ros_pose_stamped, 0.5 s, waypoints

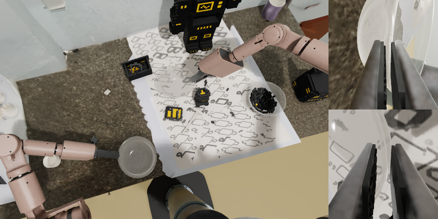R 543 -155 59, 8 61 -79, -10 -78 -61, 9. L 319 228 60, -27 -83 -48, -12 -47 87, 3. Camera 214 64 833, 29 -7 -96, -25 -97 0
right_pose: {position: {x: 0.5434, y: -0.1549, z: 0.0593}, orientation: {x: -0.944, y: 0.061, z: -0.022, w: 0.324}}
right_gripper: {position: 0.0085}
left_pose: {position: {x: 0.3190, y: 0.2277, z: 0.0601}, orientation: {x: 0.853, y: -0.121, z: -0.086, w: 0.501}}
left_gripper: {position: 0.0028}

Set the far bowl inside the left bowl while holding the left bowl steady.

right_pose: {position: {x: 0.5441, y: -0.1552, z: 0.0759}, orientation: {x: -0.944, y: 0.061, z: -0.022, w: 0.323}}
right_gripper: {position: 0.0066}
left_pose: {position: {x: 0.3187, y: 0.2276, z: 0.0600}, orientation: {x: 0.853, y: -0.120, z: -0.086, w: 0.501}}
left_gripper: {position: 0.0012}
